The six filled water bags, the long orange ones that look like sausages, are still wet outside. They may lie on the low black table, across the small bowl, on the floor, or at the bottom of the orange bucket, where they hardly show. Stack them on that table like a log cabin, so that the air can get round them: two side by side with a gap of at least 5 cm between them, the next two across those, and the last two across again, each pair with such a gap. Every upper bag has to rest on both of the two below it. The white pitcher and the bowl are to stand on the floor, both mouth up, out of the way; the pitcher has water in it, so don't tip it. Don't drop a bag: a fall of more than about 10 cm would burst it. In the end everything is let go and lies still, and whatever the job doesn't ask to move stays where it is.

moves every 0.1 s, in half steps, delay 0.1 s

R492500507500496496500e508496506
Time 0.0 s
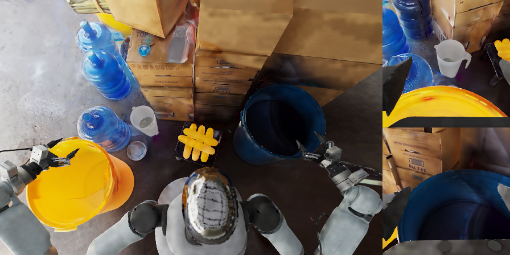C571 R620711318459526588591502542092e617729179 L367709307539557573588499453093e386701184

R468502523500486485500e530488520
R434508545502470470500e557474543
R397516559505456456500e580460567
R370528560504444447500e591448590
R350540550505434441500e594440608
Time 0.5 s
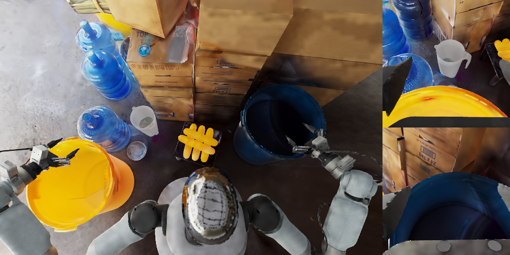C571 R606713327448536578577479561092e628723189 L367709307539557573588499453093e386701184

R343554536507428437500e586434625
R344566519508424438500e573432634
R359574502509424441500e557432636
R381574490509430447500e541438628
R405566481505438454500e526448613
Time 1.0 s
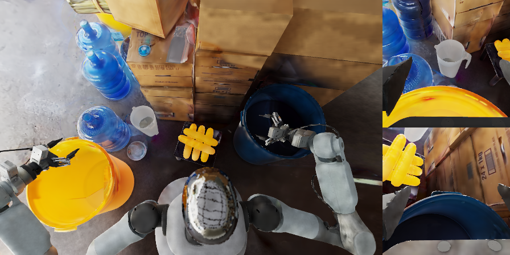C571 R570728334437564544506448585092e646708218 L367709307539557573588499453093e386701184

R432552480505452465500e514460590
R460532486503472479500e507476553
R484514493501488494500e502490521
R496504498
hold
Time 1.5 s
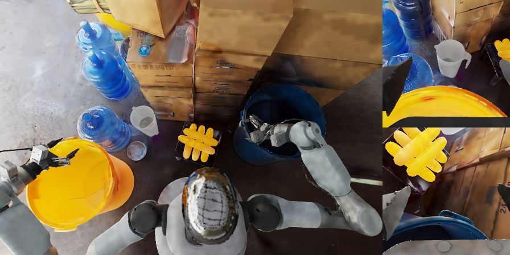C571 R558737331441576528471448580092e650700235 L367709307539557573588499453093e386701184

hold
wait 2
R497502501499498497500e501498507
R492510503501494494500e502492521
R484524506501486487500e502482540
R475540506502478481500e499474561
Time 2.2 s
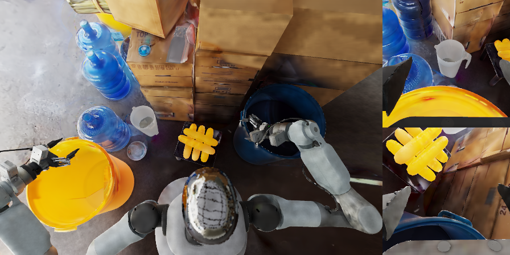C571 R557738331443578527467448579092e649699239 L367709307539557573588499453093e386701184

R468550507502470477500e496468582
R460560506502462472500e489464598
R458570505504456467500e480460612
R453578501505450465500e466460623
R451586497504446462500e454462631
